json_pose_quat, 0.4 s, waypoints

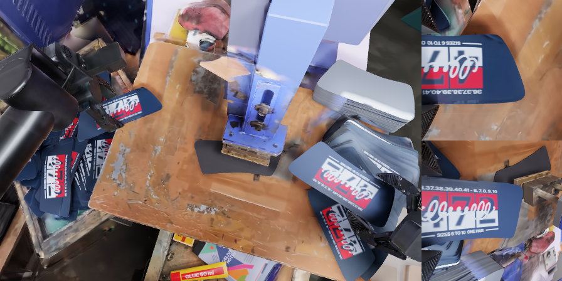R 365 -253 126, 57 50 -65, 82 -36 44, 89. L 456 335 32, 7 -27 -96, -86 -51 8, 83. Camera 171 25 841, 31 7 -95, 23 -97 0
{"right": {"position": [0.365, -0.253, 0.126], "rotation": [0.019, -0.714, -0.563, -0.415], "gripper": 0.089}, "left": {"position": [0.456, 0.335, 0.032], "rotation": [0.103, 0.863, -0.484, 0.100], "gripper": 0.083}}

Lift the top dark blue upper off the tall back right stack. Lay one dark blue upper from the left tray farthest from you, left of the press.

{"right": {"position": [0.291, -0.165, 0.100], "rotation": [0.037, -0.640, -0.604, -0.473], "gripper": 0.086}, "left": {"position": [0.543, 0.239, 0.032], "rotation": [0.066, 0.776, -0.624, 0.072], "gripper": 0.080}}
